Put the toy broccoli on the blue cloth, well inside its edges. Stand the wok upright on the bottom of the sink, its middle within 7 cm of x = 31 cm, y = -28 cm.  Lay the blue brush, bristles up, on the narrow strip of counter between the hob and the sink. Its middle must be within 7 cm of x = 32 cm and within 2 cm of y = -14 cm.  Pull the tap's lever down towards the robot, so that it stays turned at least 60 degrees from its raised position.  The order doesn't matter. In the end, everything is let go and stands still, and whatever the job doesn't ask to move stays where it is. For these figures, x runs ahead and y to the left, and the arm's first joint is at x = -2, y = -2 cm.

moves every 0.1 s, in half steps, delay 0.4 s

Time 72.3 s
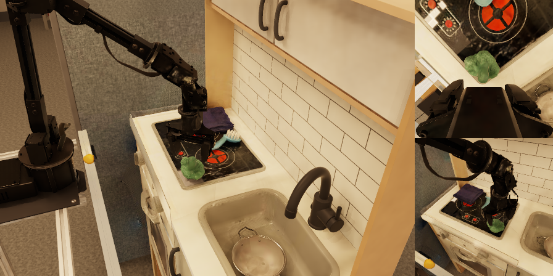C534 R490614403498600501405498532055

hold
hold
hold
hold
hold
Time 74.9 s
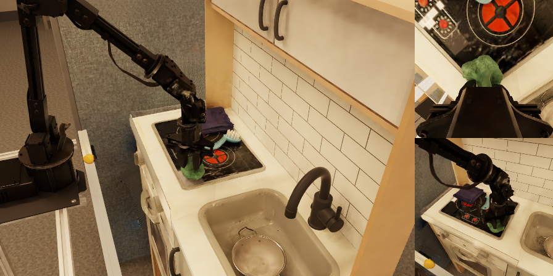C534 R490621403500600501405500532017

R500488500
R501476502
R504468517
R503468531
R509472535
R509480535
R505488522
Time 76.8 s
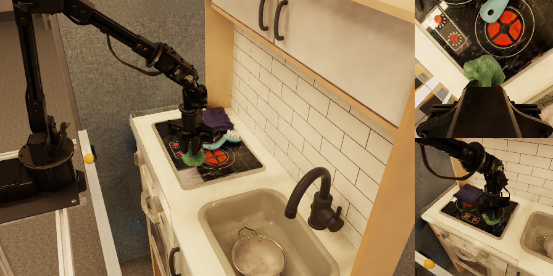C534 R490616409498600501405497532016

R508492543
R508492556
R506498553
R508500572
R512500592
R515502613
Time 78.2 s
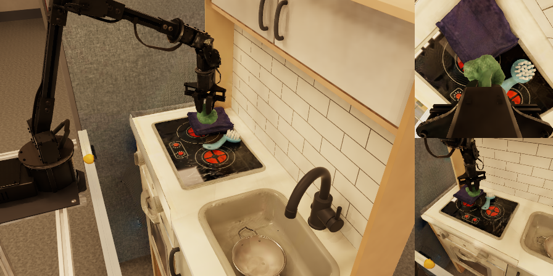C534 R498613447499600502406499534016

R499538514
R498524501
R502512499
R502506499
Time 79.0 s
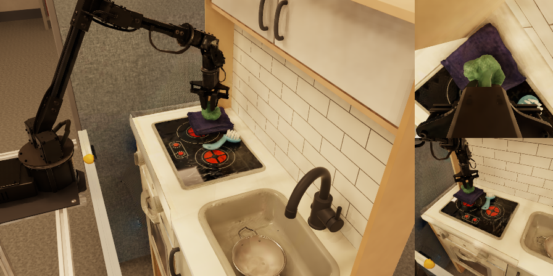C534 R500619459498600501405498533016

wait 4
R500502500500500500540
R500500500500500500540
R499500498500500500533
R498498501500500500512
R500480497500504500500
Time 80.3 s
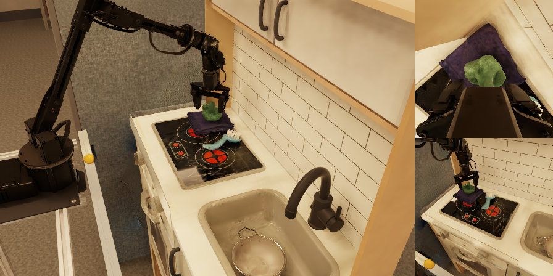C534 R500620459498600500406498533055

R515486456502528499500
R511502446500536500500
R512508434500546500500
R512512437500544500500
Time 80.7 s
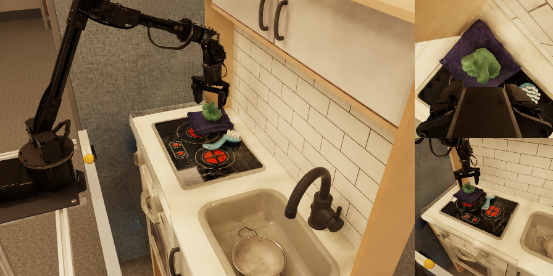C534 R501614455499600501413499549055

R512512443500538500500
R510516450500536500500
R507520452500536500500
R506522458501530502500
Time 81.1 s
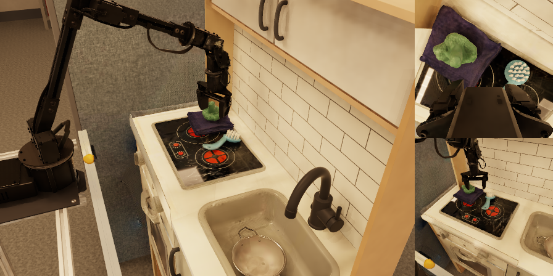C534 R503615446499600500426499567055

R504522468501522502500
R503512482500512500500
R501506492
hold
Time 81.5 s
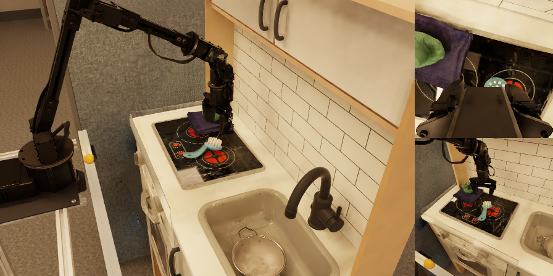C534 R504619438499600500444499583055

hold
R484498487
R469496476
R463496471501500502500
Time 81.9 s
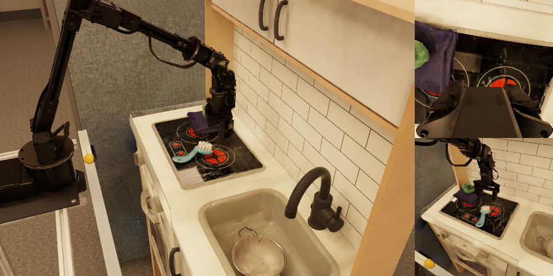C534 R505621435500600500450499587055

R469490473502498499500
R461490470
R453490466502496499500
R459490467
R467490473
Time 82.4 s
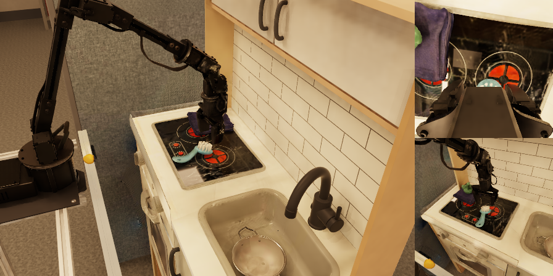C534 R499622430498600500451499587055

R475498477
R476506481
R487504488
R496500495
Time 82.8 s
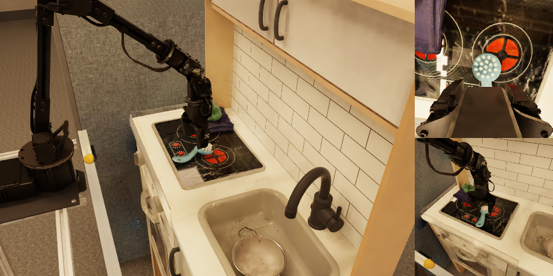C534 R491621425499600500449500586055

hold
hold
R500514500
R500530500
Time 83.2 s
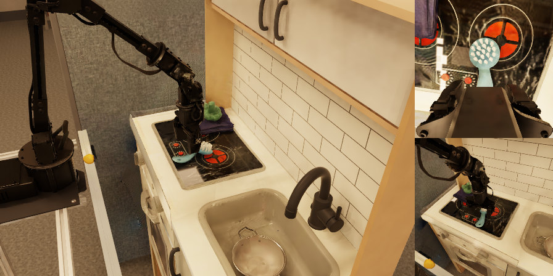C534 R488622422499600500450500586055

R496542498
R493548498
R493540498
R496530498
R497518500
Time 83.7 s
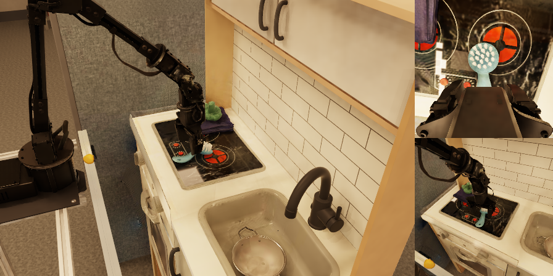C534 R489625422502600501449500586055

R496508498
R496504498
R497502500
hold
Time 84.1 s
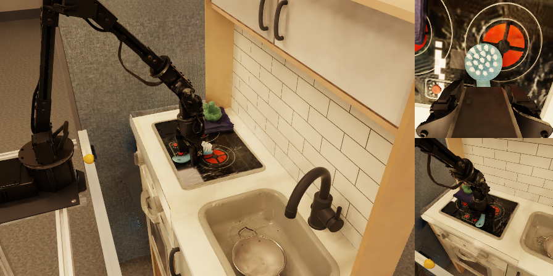C534 R489630422501600500449500586055

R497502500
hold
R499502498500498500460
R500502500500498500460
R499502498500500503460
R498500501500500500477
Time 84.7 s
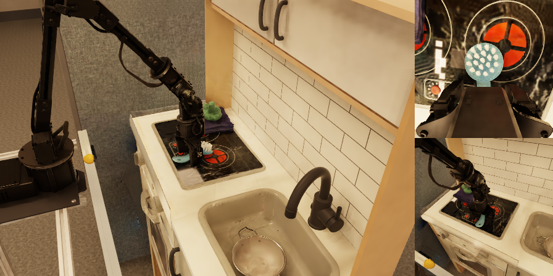C534 R488631422501600500449500586055

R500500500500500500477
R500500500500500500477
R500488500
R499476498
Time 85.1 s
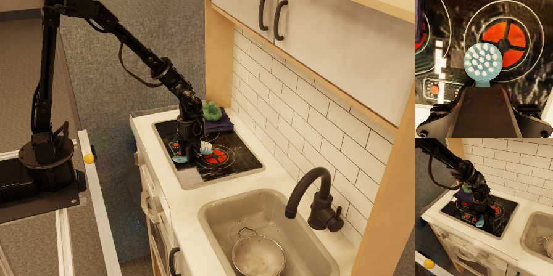C534 R488631422501600501449500586024

R508470488500502500490
R519466479500504500490
R523474475500506497490
R526482478500506494490
R520488486502506496490
R513490494
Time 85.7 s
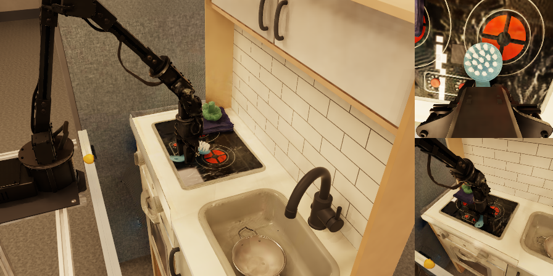C534 R487629420495600499449499586024

R509492498
R506494500
R507492502
R506494500
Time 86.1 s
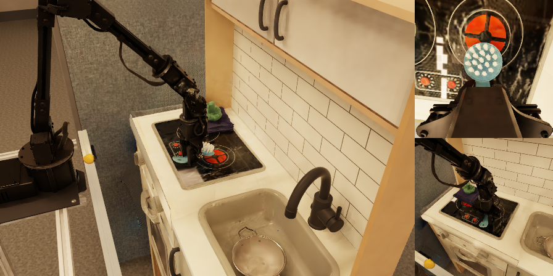C534 R489627417497600499452499588024

R504496499
hold
hold
hold
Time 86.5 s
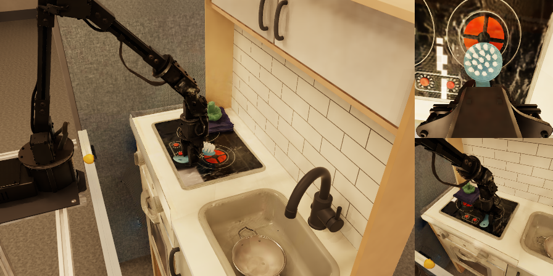C534 R490627417498600500452499588024

hold
R508500491
R516498479500504500490
R529500457500510500490
R537504442498512501490
R541506437500514500490
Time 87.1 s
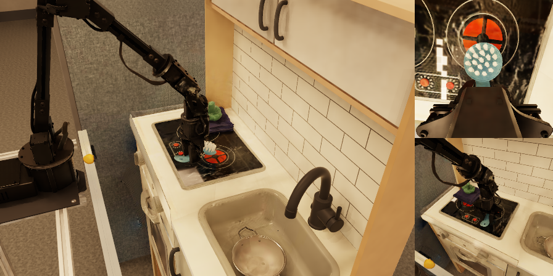C534 R491626416498600500452499587024

R538510439500516503490
R530512448500514503490
R526514454500512503490
R522522461500508503490
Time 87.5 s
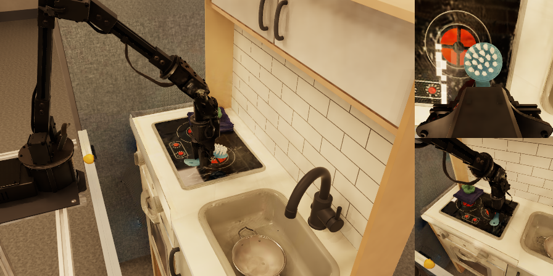C534 R497624409501600501456500590024

R521530463500506503490
R512534477
R504532489
R499520498
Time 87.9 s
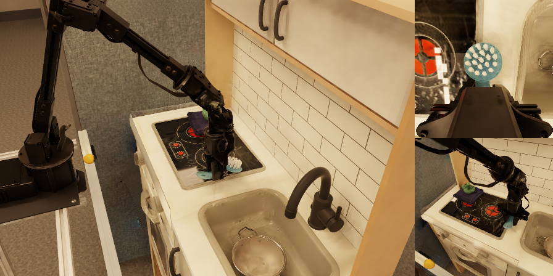C534 R504626399500600500463500593024

R499510498
R500504500
R500504500
R500504500
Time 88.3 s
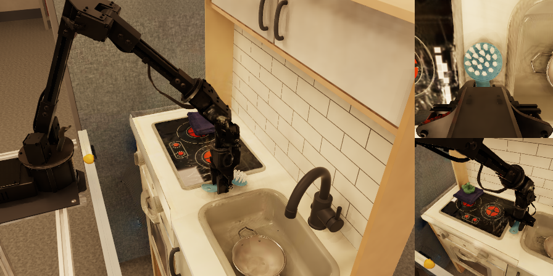C534 R505631397498600500465499593024

R500506500
R500504500
hold
hold
hold
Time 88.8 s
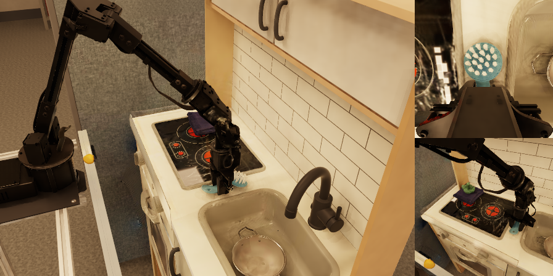C534 R505631397499600500464499593024

R499502498500500500514
R500500500500500500510
R498498501500500500508
hold
R502480496502504499500
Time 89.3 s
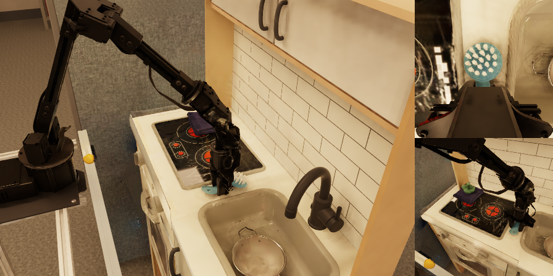C534 R505631397498600500464499593024

R502460493503508497500
R503464492508522494500
R508470491509532489500
R510480481514542488500
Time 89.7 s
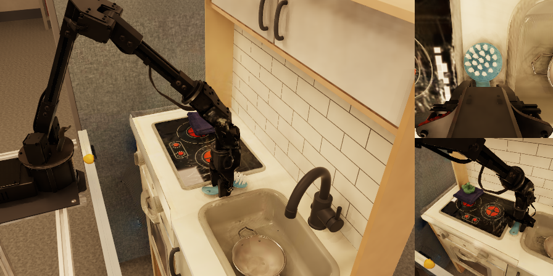C534 R505631397498600500465499593033

R512486471518548487500
R520492441524560488500
R527500414528568489500
R524506408523562493500
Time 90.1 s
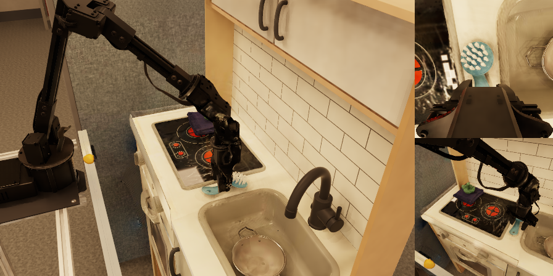C534 R506626395502600506478495597033

R521510414520552496500
R515512437517538499500
R511510454516530500500
R516508442524540501500
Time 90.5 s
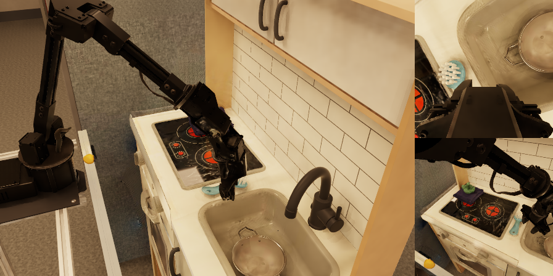C534 R511625383517597520520477595033

R523508425531552500500
R529506402538544492500
R531502392542532485500
R524498408536520480500
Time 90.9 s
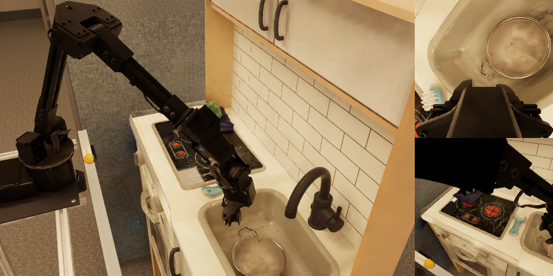C534 R515626374525593528541464584033

R511498433527510479500
R516488447523502481500
R527478448523502481500
R541470462517502486500
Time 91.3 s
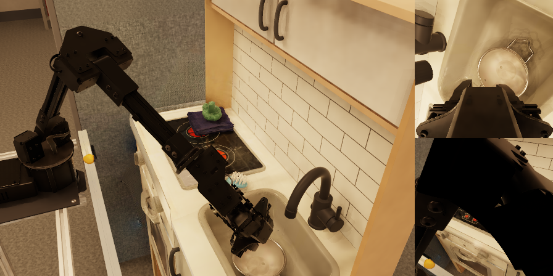C534 R522625358539582542554442561033

R550464476511502491500
R550468497508500494500
R546474514506498495500
R560478546
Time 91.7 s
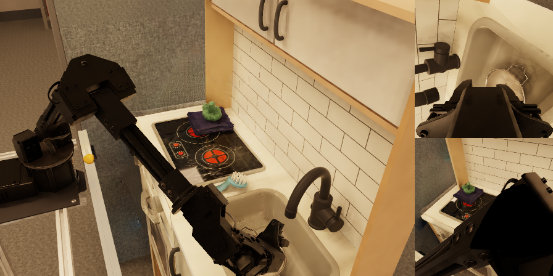C534 R528620347552566554545425549033

R577478569504498499500
R576482577
R565490576
R548496562
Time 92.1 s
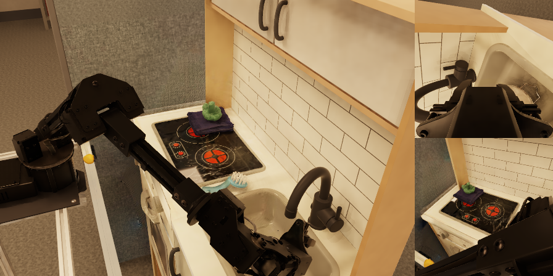C534 R536615345555563555543422545033

R536500548
R521502527
R508502512
R502502506
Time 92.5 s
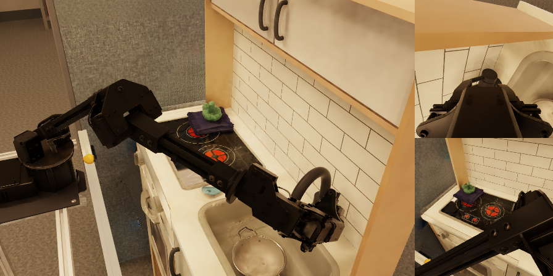C534 R550611358555561557542421544033

hold
hold
hold
hold
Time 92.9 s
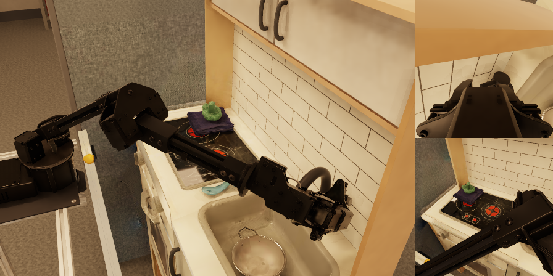C534 R552611361555561558541420544033

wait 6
R500500500500500500523
R500502500500500500523
R500500500500500500513
hold
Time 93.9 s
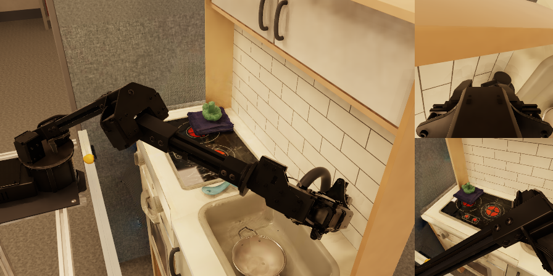C534 R552611362555561558542420544033

hold
hold
hold
hold
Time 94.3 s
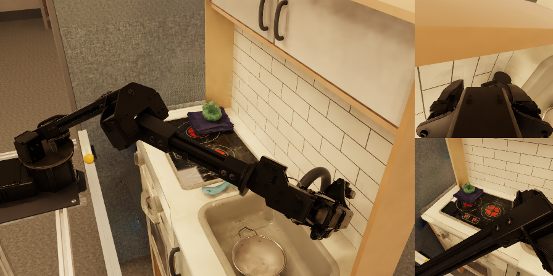C534 R552611362555561558542420544055

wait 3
R501512502
R503526503
R501534504
R502540509
R498538507
R497540508
R487534500
R482528494
